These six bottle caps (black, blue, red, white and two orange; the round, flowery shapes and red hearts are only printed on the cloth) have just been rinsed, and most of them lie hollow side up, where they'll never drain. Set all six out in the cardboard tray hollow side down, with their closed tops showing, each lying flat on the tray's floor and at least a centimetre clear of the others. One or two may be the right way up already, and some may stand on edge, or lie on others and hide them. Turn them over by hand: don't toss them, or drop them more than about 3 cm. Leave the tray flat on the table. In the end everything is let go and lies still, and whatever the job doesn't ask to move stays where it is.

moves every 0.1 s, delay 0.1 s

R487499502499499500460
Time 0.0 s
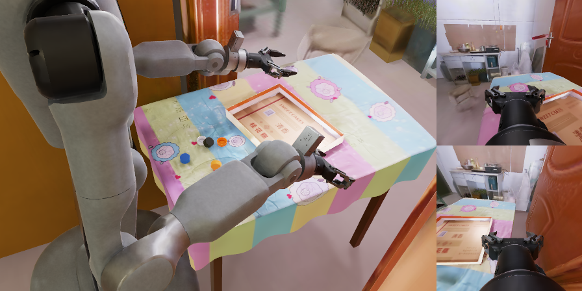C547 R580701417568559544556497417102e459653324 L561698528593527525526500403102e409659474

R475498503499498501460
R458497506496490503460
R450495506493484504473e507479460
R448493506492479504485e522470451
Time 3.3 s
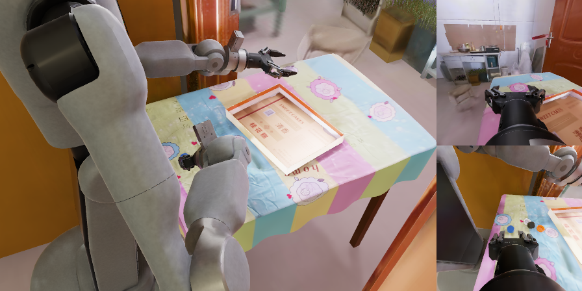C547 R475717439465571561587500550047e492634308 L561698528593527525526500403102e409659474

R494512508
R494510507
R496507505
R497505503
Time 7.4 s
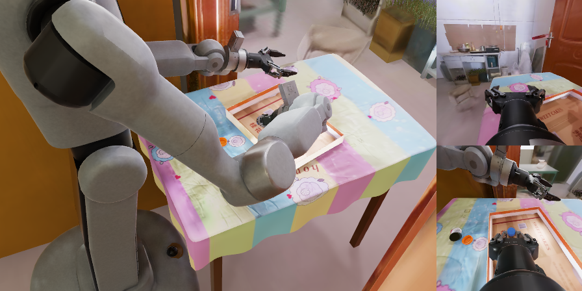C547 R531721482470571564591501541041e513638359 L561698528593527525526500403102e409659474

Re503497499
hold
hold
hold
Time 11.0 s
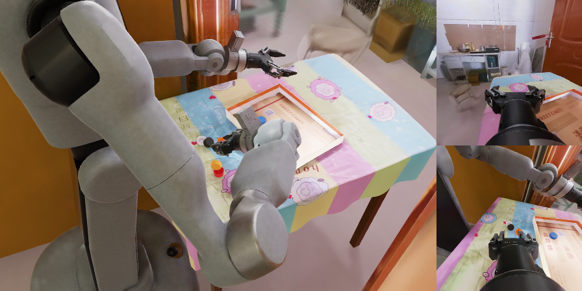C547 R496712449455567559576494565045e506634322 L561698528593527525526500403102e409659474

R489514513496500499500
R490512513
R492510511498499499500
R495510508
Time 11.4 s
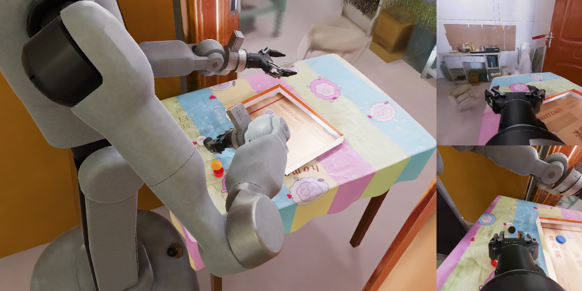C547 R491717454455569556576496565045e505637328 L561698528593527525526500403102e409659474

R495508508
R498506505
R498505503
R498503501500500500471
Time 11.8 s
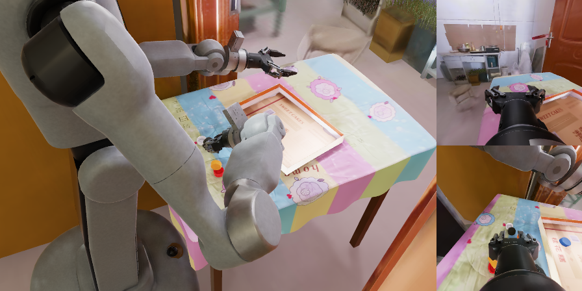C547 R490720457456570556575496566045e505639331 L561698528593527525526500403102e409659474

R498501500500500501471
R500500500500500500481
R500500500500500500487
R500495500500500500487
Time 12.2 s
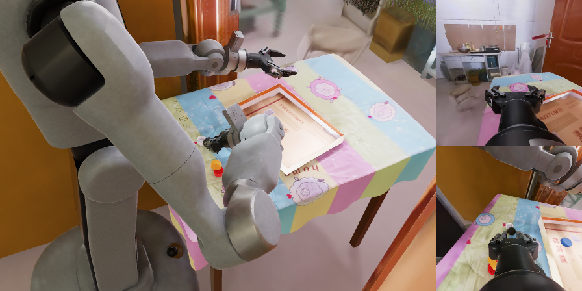C547 R489721457455570556575496566031e505639331 L561698528593527525526500403102e409659474

R500491499500500500487
R501481499
R503473499
R504472500
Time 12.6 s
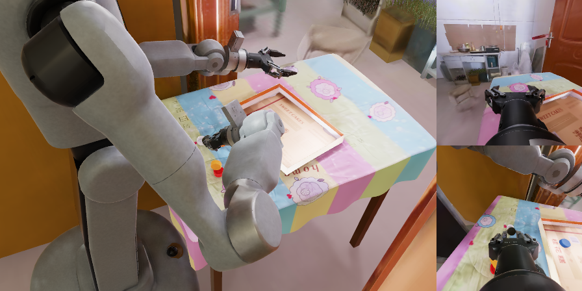C547 R489715457455570555576496565031e506637330 L561698528593527525526500403102e409659474

R503476500
R502487499
R501494500
hold
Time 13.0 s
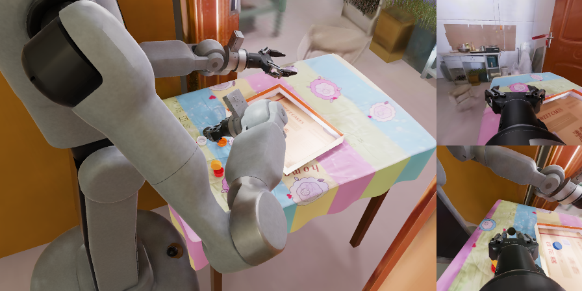C547 R490709457455570556575496566031e507636328 L561698528593527525526500403102e409659474

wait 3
R510486500498501500490
R519473500497502499490
R537464502493504495490
R546463500488506494490
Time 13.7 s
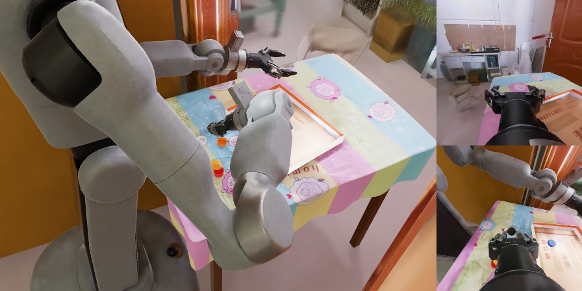C547 R495703456457573553577499564031e511633329 L561698528593527525526500403102e409659474

R557466503488507492490
R561474503488507492490
R565489501486508492490
R567500501486509491490
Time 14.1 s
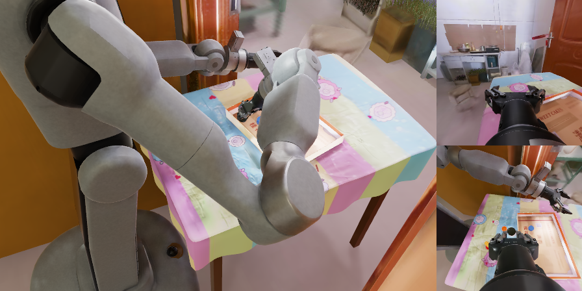C547 R518691455470586541583502555031e521624336 L561698528593527525526500403102e409659474

R559518500487509492490
R552531500487508492490
R536540499489506494490
R524541500493505496490
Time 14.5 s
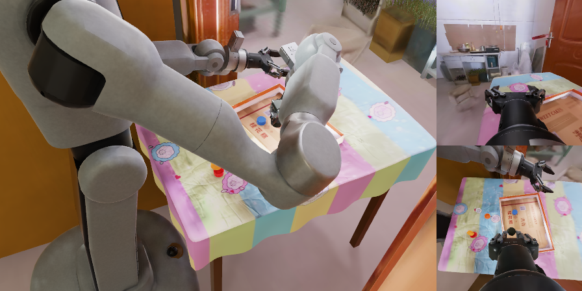C547 R543701456487596526590501544031e527620349 L561698528593527525526500403102e409659474

R513541499496503498490
R507539498
R503532499
R501527498
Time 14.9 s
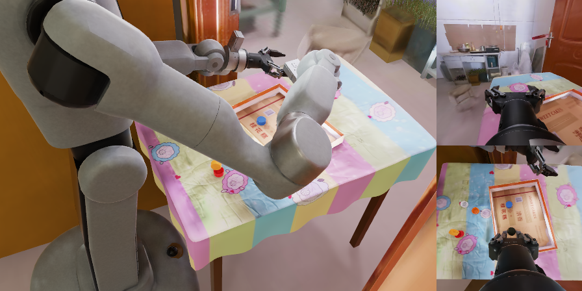C547 R547714456489597523591500542031e526623355 L561698528593527525526500403102e409659474

R500520499
R499514499
R499507500500500500516
R499503500500500500516
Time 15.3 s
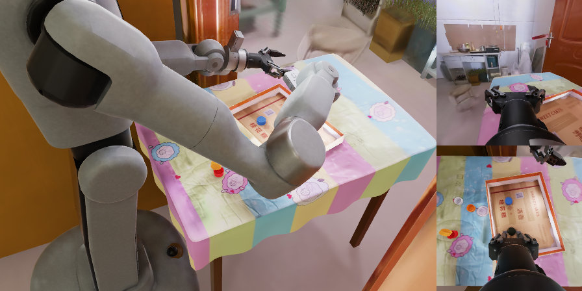C547 R547721455489597523591501542033e524626357 L561698528593527525526500403102e409659474

R500502501500500500512
hold
hold
hold
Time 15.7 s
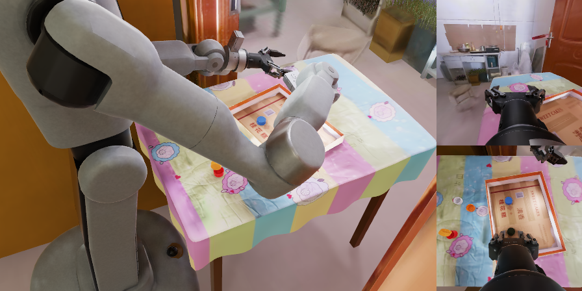C547 R547721456489597523591501542045e524625356 L561698528593527525526500403102e409659474

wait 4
R499487499
R498474498
R495460495502490496500
R491453493504481493500
R487459491505473491500
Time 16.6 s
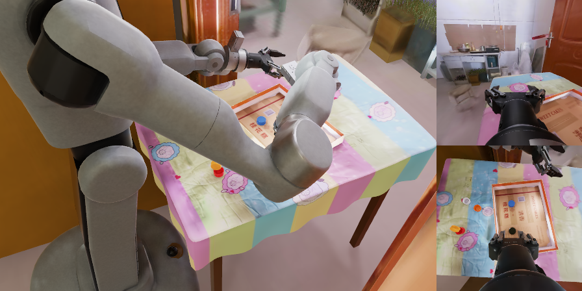C547 R545711454490597523587497550045e526621352 L561698528593527525526500403102e409659474

R485468491505468490500
R481475488504468489500
R480477487504468488500
R477480486504467488500
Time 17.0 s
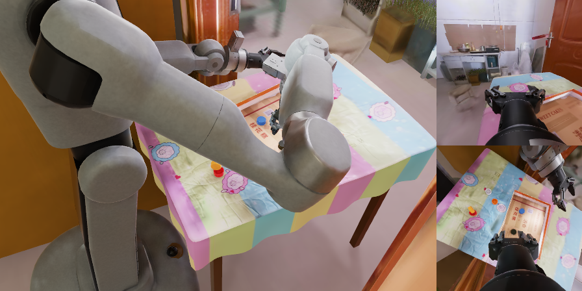C547 R538697449494596527549479585045e530612341 L561698528593527525526500403102e409659474

R477482485504467488500
R475485484503468488500
R474487484503468488500
R472490485503467488500
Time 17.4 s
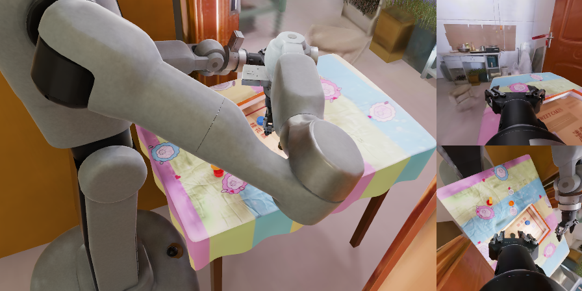C547 R528691443498595530499470595045e531606332 L561698528593527525526500403102e409659474

R472493483502468488500
R471495483502468487500
R471497484502468487500
R469500483501468488500
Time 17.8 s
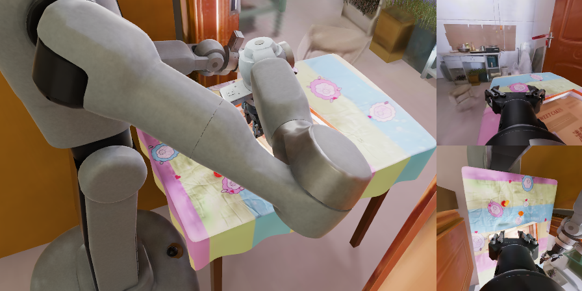C547 R519690438501595533455471585045e530602326 L561698528593527525526500403102e409659474

R470501483501468487500
R471504483501469487500
R470506484501469487500
R470511484500469487500
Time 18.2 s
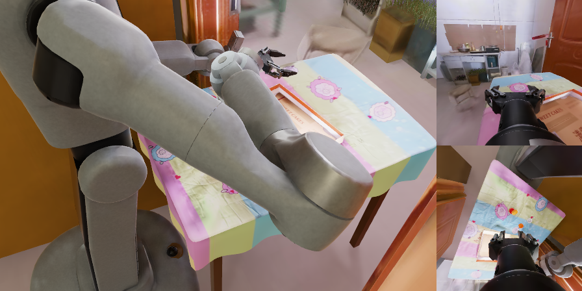C547 R508691431505593537413486548045e529599321 L561698528593527525526500403102e409659474

R468515483499469487500
R472520485499478491500e507492507
R475524488499486495500e510492514
R487522494499492496500
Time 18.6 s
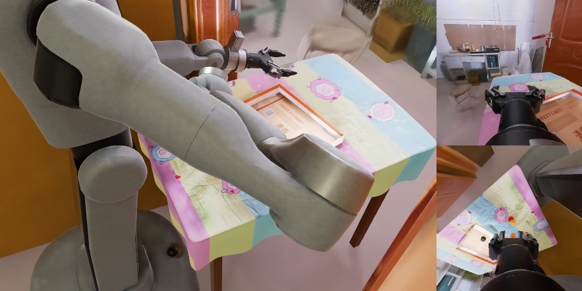C547 R497699426507592539401501516045e529598321 L561698528593527525526500403102e409659474

R494521497
R499512499
R499504499e504496505
Re504494504
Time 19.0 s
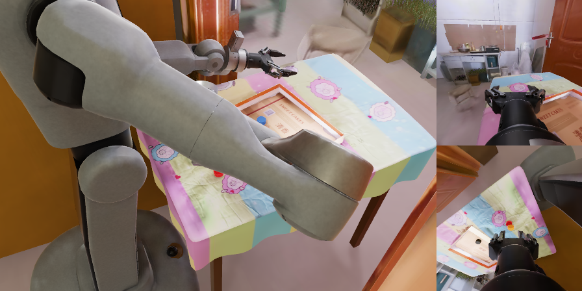C547 R495704425507592538401502514045e530599324 L561698528593527525526500403102e409659474

R502499500
hold
hold
hold
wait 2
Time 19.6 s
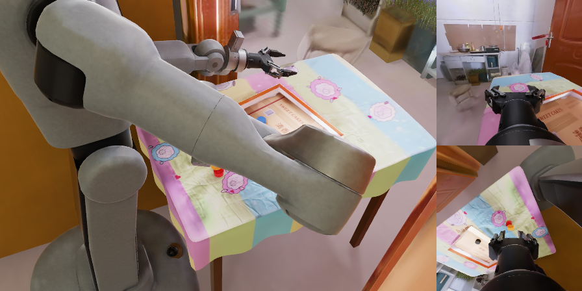C547 R495704426507592538401502513045e531598326 L561698528593527525526500403102e409659474

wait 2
R501507502
R502513504500499500500
R501520506499497500500
R501522507498497500500e508501523
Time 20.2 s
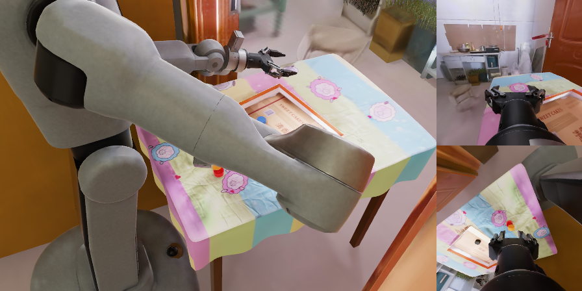C547 R496707427507592538401502512045e532599327 L561698528593527525526500403102e409659474

R501521507e509500524
R503518506499498500500
R502516504
R502513505
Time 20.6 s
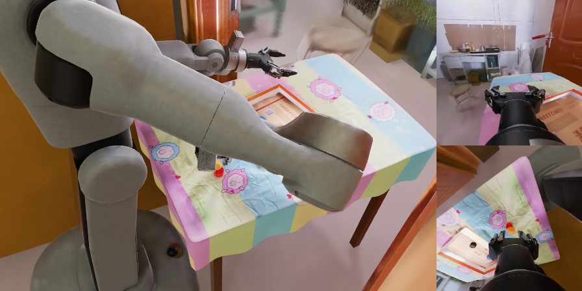C547 R497715430506593537401502510045e534600335 L561698528593527525526500403102e409659474

R499511503
R499508503
R498505501500500500471e503498508
R498502501500500500471e503497507
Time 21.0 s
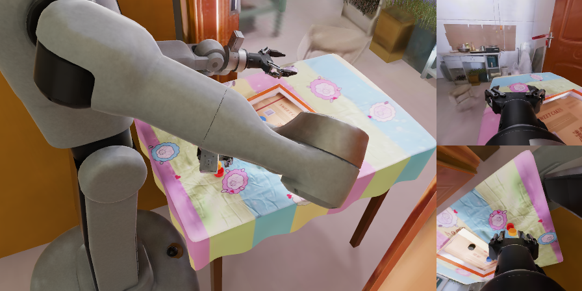C547 R497718431506593537401502510037e534602337 L561698528593527525526500403102e409659474

R500500500500499500481
R500500501500499500489
R500500500500500500489
R500501500500500500489
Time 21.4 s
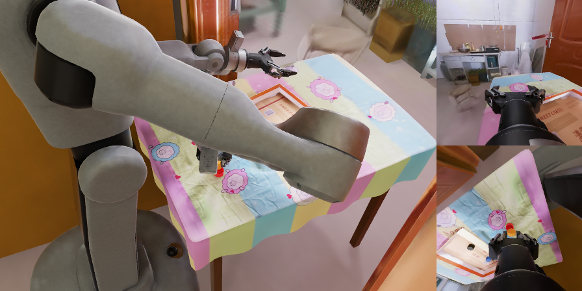C547 R497718431506593537400502510029e535601338 L561698528593527525526500403102e409659474

hold
R499500500
R499496500
R499491500
R500481499
R501473500
R501473501
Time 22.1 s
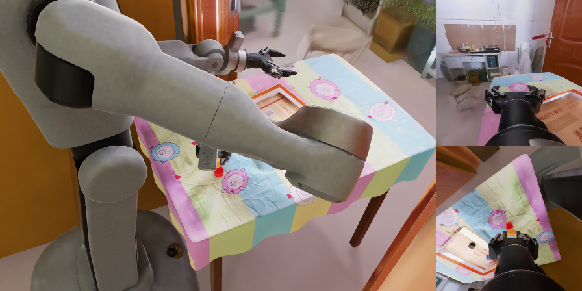C547 R496712430505593536400502510028e535598337 L561698528593527525526500403102e409659474

R501477502e505481501
R502487501e505486504
R502495501
hold
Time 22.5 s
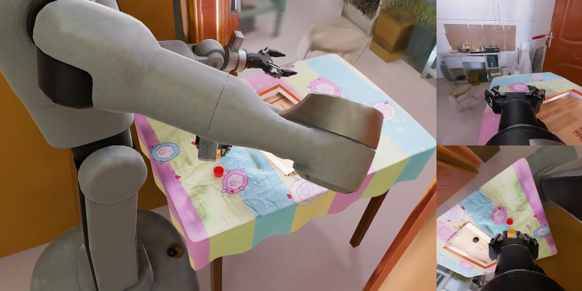C547 R497706430505593537400502510029e536593336 L561698528593527525526500403102e409659474

hold
hold
R508487507502506503490
R516475514503511506490
R524472520506521510490
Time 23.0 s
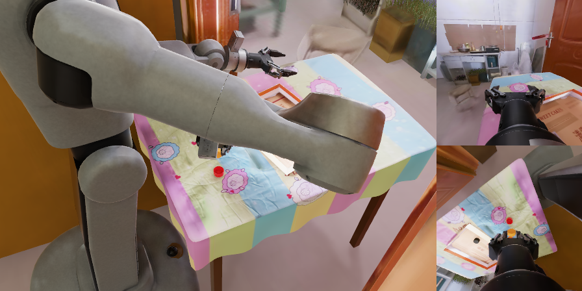C547 R498704431504593537401498515029e536592335 L561698528593527525526500403102e409659474

R524476521508528514490
R526483518508530516490
R526486517508530517490
R526488517507529518490
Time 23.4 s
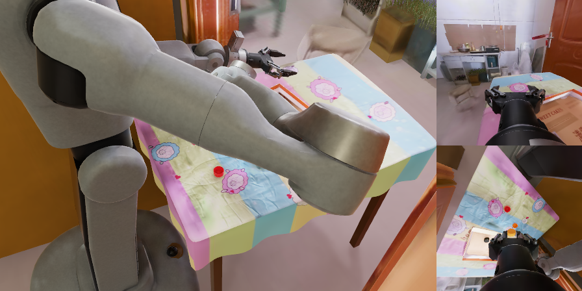C547 R506694440500589546418474550029e534591327 L561698528593527525526500403102e409659474

R526489518507529519490
R528491519506529520490
R527494518505528521490
R528495519505527521490
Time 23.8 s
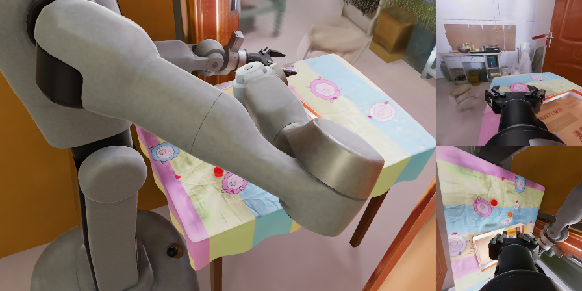C547 R516689449494583556463446576029e531595323 L561698528593527525526500403102e409659474

R528497519505527522490
R529499519504526523490
R528501519504526523490
R529503520504525524490e495522506
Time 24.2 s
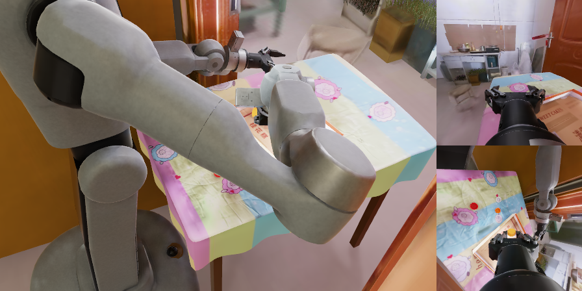C547 R526688457490576564515437577029e529601324 L561698528593527525526500403102e409659474

R526506519503524525490
R527509518502524526490
R526511518502523526490
R526514517501523527490
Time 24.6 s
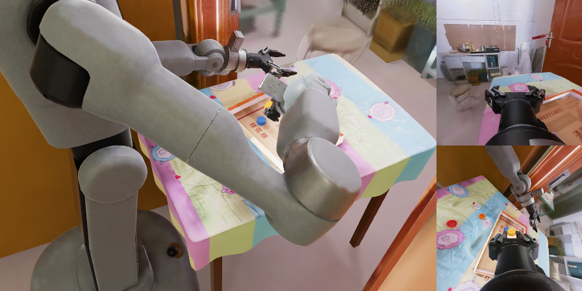C547 R534689464485569571557447564029e528608328 L561698528593527525526500403102e409659474

R524517516501522528490
R522521515501521528490
R521524514500520529490
R520533514499517525490
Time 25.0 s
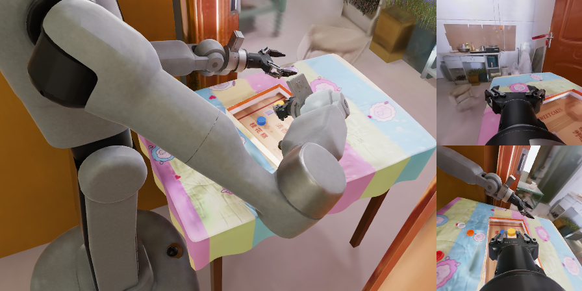C547 R542695472480560577589479540029e526617336 L561698528593527525526500403102e409659474

R522540514499514520490
R515542510499507511490
R511540506499503503490
R506533503e491515522
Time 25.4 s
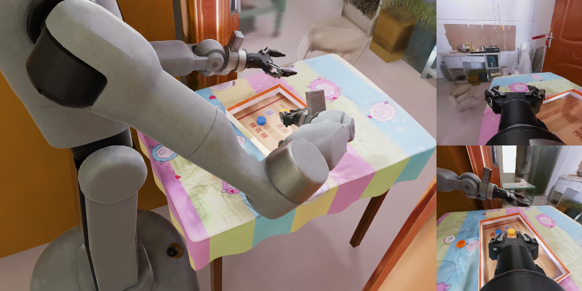C547 R549709478478556580597500526029e523626348 L561698528593527525526500403102e409659474

R502529500
R502519499
R502514498
R500508499500500500518
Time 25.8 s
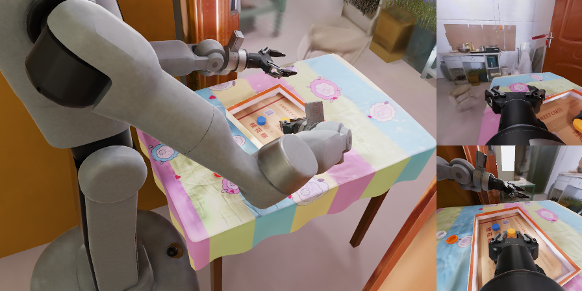C547 R550719479479556580597501525029e520630355 L561698528593527525526500403102e409659474

R499504499500500500518
R499502499500500500514
R499502499
hold
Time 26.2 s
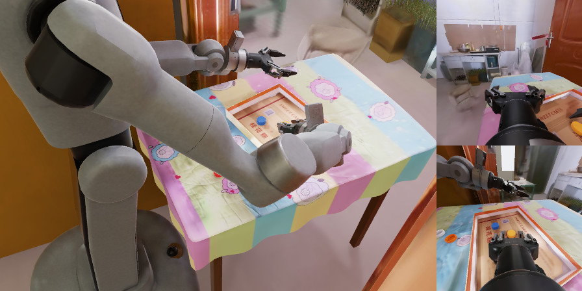C547 R550719479479556580597500525045e520631356 L561698528593527525526500403102e409659474

hold
hold
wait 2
R500488498
R499475496
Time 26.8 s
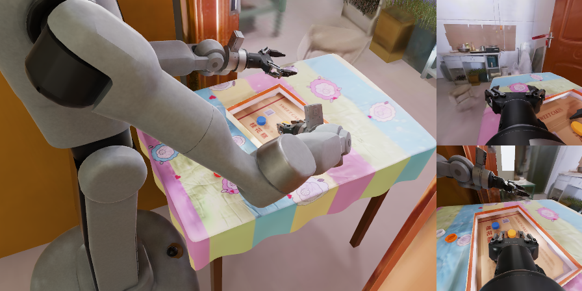C547 R549719478479557580597501525045e520630354 L561698528593527525526500403102e409659474

R493460492501501500500
R487451489502503499500
R471454480503507499500
R457460474504509500500
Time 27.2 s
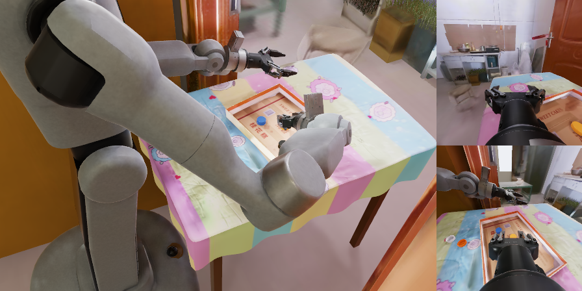C547 R548705473485556581598499519045e520626339 L561698528593527525526500403102e409659474

R442476469504509501500
R441484470504510501500
R438497469504510502500e459504452
R440503470504510502500e458504459
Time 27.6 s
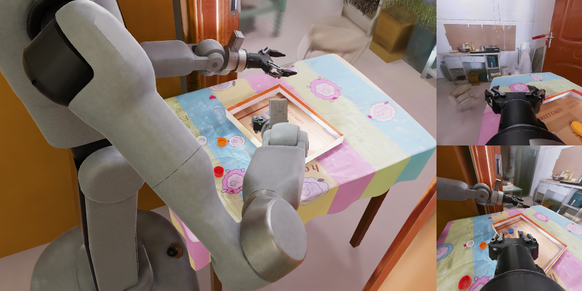C547 R526697459501552586600498500045e507625313 L561698528593527525526500403102e409659474

R444512473504509502500
R450515477504509501500
R456521480502508502500
R460523484502506502500
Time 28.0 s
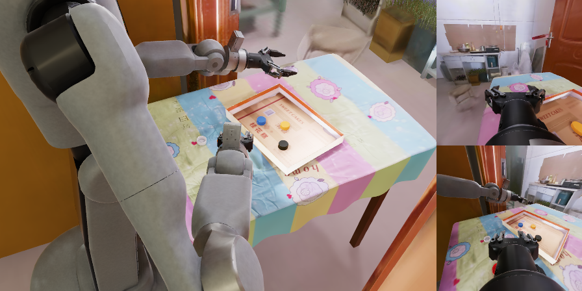C547 R510702450512547587599499488045e495627303 L561698528593527525526500403102e409659474

R472524490502504501500
R477526494
R488523499
R494520503
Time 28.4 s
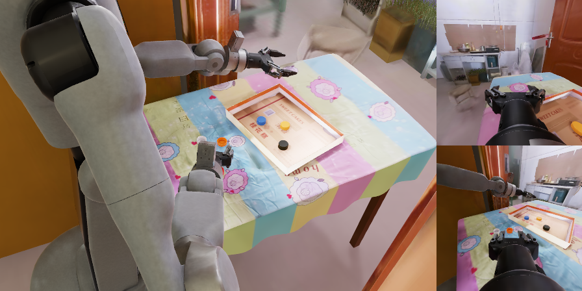C547 R499712446515546588599500483045e488630302 L561698528593527525526500403102e409659474

R498511503e493508505
R499504501e494504501
hold
hold
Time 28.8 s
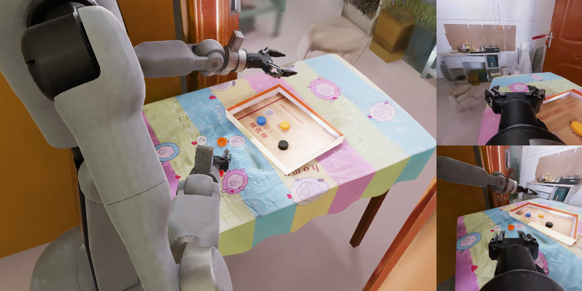C547 R498715447515546588598500483045e486633304 L561698528593527525526500403102e409659474

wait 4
R501504505502501500500
R503507511504501499500
R504510516507500499500
R505512518509500498500
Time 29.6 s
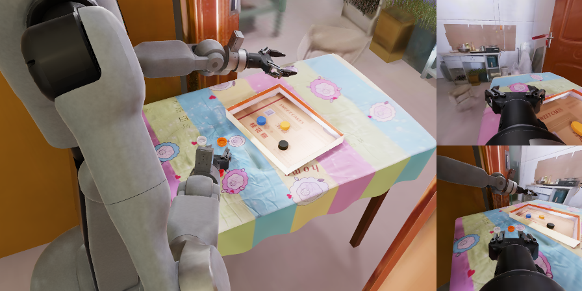C547 R499716451516541590598501482045e486636306 L561698528593527525526500403102e409659474

R506513517507501498500
R504511515505500499500
R503507513503500499500
R505506511
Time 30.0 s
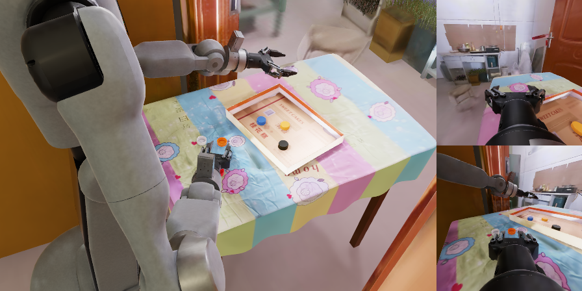C547 R500720458517532593598501482045e484642314 L561698528593527525526500403102e409659474

R503503509
R503502507
R502501503500500500471
R501500501500500500471
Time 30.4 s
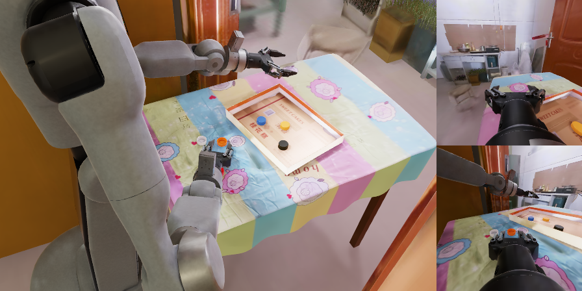C547 R501721460517531593598500482041e484644317 L561698528593527525526500403102e409659474

R501500500500500500480
R501499500500500500489
R501495500500500500489
R501491499500500500489
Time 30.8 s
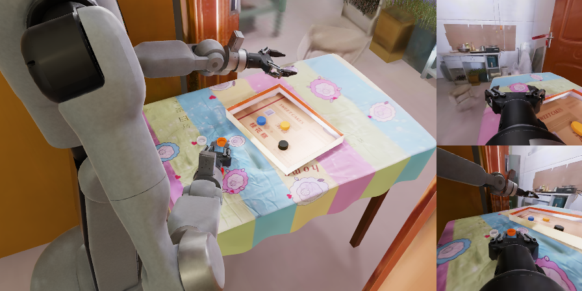C547 R501721461517531593598501482029e484644317 L561698528593527525526500403102e409659474

R501481499
R502473498
R502471499
R501475500
